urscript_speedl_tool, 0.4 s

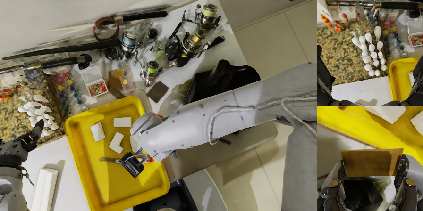R -12 802 -21, -4 100 -4, -71 0 70, 78. L -382 677 16, -18 58 80, 97 0 22, 121. Camera 907, 1 99 10, 100 -1 0

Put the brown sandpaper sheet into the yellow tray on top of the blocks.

speedl(in_tool([0.187, -0.072, 0.011, 0.09, 0.01, -1.29]), a=5) # right
rq_move(100) # right
speedl(in_tool([0.000, 0.000, 0.000, 0.00, 0.00, 0.00]), a=5) # left
rq_move(0) # left
